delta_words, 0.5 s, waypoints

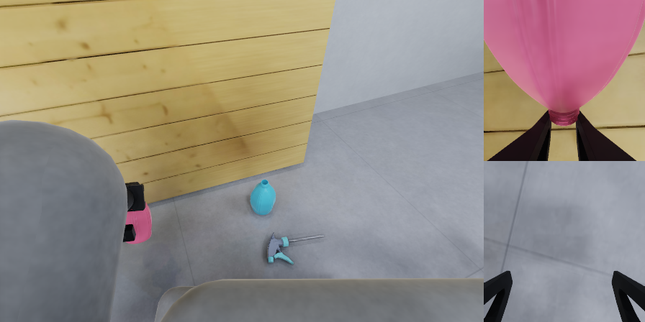R 743 663 200, 22 96 18, 63 0 -78, 89. L -305 533 408, -17 60 78, -98 -8 -15, 22. Base. Camera 732, 0 71 70, 100 0 0

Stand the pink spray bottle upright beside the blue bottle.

R up 1 tipaway 0 L right 56 up 1 away 16 tipaway 13 cw 14 tipright 3 close 8 B500500500
